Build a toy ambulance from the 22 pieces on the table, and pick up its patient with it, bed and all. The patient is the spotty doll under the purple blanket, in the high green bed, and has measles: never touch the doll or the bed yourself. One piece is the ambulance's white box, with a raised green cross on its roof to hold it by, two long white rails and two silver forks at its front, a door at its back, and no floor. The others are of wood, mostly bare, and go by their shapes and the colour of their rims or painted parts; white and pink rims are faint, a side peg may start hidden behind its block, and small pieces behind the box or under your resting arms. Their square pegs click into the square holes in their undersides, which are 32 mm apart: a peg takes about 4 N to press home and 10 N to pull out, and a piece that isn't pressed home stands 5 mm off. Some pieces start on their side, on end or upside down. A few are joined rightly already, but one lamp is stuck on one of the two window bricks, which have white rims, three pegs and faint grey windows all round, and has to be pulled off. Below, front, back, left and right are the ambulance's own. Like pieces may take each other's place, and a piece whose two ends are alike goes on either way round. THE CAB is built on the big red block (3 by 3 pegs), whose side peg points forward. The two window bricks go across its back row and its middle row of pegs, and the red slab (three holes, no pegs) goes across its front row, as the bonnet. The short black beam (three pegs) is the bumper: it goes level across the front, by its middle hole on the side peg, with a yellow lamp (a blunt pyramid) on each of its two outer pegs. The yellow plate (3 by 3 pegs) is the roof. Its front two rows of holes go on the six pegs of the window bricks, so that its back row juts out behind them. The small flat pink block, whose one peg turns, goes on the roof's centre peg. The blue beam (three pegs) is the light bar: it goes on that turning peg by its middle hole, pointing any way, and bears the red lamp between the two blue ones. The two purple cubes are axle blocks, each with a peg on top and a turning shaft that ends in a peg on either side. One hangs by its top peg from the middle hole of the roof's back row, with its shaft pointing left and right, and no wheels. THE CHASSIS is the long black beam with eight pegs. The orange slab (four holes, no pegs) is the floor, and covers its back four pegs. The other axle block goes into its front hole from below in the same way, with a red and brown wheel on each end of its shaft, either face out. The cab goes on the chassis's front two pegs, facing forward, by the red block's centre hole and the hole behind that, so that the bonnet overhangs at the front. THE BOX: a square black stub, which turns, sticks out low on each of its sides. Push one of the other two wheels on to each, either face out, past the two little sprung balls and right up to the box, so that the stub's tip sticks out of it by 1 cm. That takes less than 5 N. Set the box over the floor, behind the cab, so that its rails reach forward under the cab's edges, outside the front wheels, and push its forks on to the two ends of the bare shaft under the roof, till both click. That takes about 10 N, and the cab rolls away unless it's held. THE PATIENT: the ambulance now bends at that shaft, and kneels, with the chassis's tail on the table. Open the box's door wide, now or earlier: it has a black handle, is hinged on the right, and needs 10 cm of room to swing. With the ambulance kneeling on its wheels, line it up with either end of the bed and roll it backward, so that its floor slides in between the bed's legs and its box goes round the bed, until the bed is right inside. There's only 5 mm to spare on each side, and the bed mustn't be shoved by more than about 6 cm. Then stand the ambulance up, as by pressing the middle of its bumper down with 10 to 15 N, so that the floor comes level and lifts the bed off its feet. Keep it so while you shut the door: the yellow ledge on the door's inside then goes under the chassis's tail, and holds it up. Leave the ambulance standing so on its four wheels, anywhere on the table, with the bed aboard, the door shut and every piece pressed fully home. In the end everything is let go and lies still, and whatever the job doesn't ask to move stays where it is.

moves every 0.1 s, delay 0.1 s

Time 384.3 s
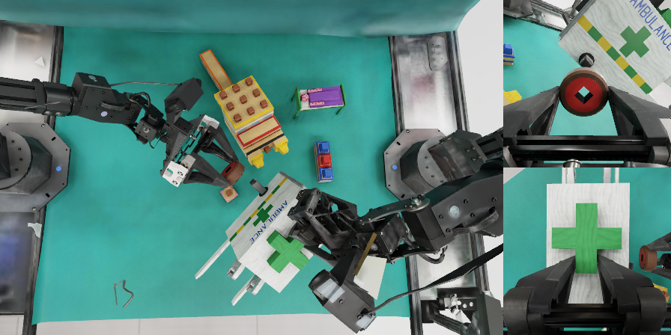C580 R530637243452587491426465558022 L504656274585518450467445423051

hold
hold
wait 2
L502497500498499501490
L506495500497499502490
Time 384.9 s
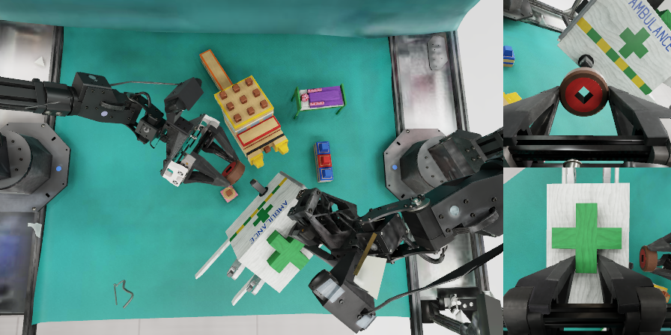C580 R530637243452587491426465558022 L505655274585517450466445423051

L509493499496498502490
L509493499495498503490
L509493499495498503490
L509494500495498503490
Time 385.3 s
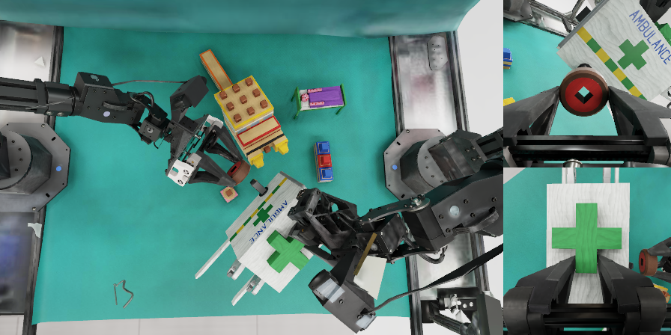C580 R530637243452587491426465558022 L508653273586517451470440426051

L508497499497498502490
L506501498
L505504497
L505505497
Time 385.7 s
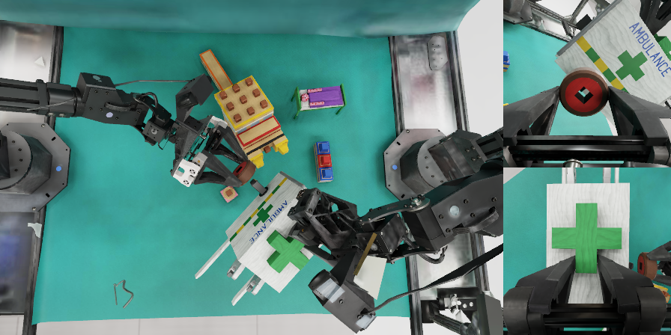C580 R530637243452587491426465558022 L509651273586517452471438427051

L505505497
L506505497
L504504498
L502503500
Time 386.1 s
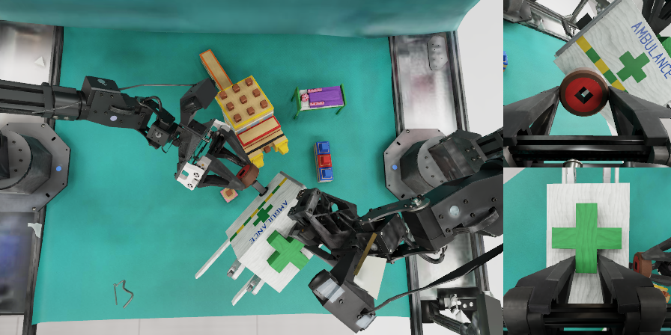C580 R530637243452587491426465558022 L511652271586517452472438427051

L501503501
L500503501
L501503500
hold
hold
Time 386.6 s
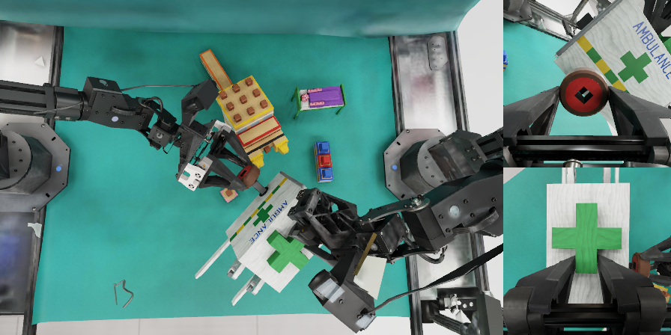C580 R530637243452587491426465558022 L511653272586517452472438427051

hold
hold
L500500500501501500490
L500502499
L500502500
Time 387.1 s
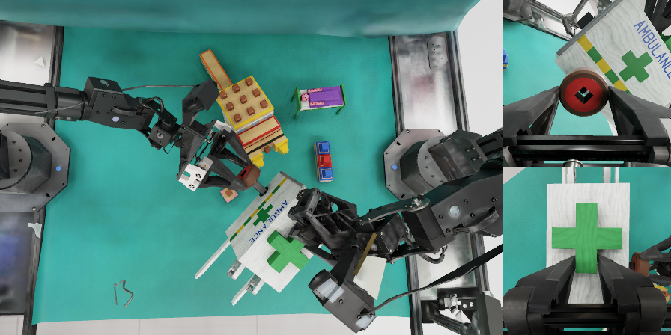C580 R530637243452587491426465558022 L511653271586517452472438427051

L501502500
L502500499
L501501498
L501500498
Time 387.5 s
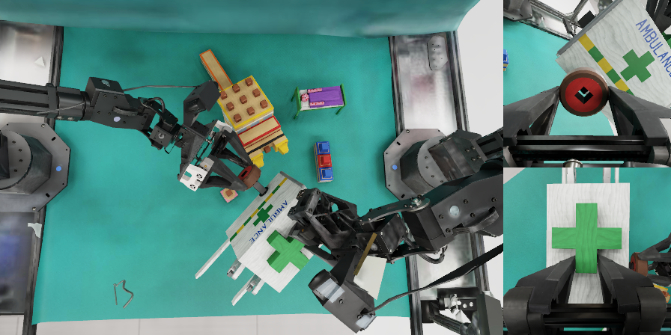C580 R530637243452587491426465558022 L512653271586518452472438427051

L502501498
L502501498
L502500497
L503501496
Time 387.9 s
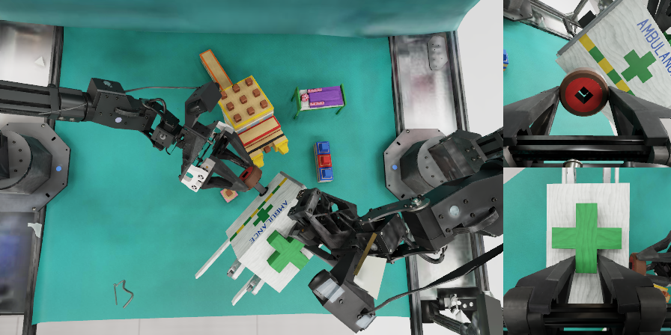C580 R530637243452587491426465558022 L512654271586518452472438427051

L504502496
L504501496
L503502497
L504500496
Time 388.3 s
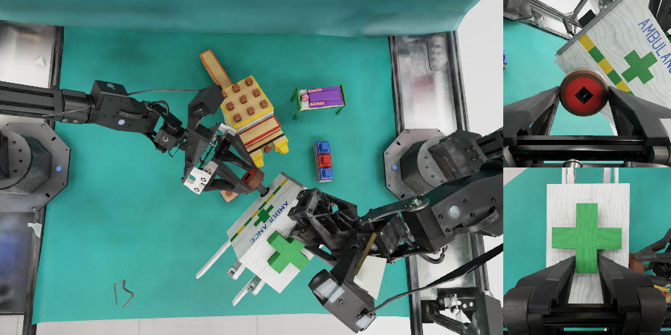C580 R530637243452587491426466558022 L514654270586518452472438427051

L504502495
L504501494
L504502494
L503500494
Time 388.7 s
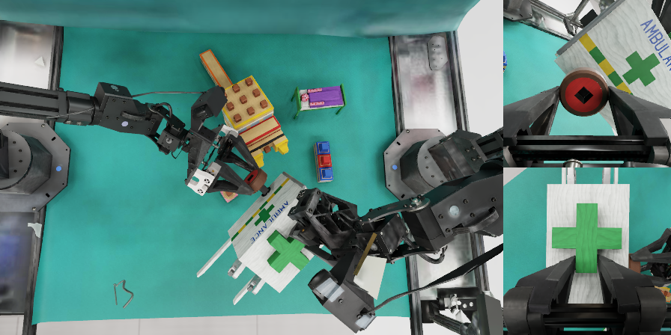C580 R530637243452587491427466559022 L515655270586518453472438426051

L503502494
L503502493
L503501493
L503501494
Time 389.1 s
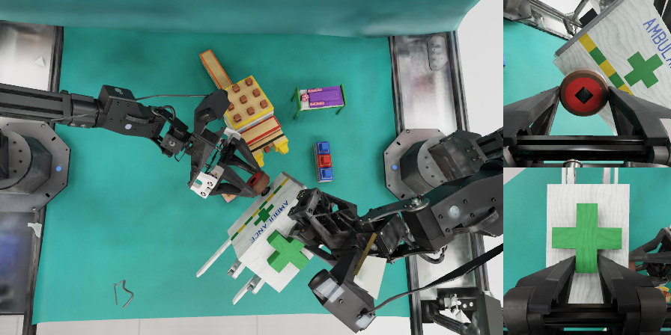C580 R530637243452587491426466558022 L516656268586518453472438427051

L503502494
L503502494
L503502493
L503501493
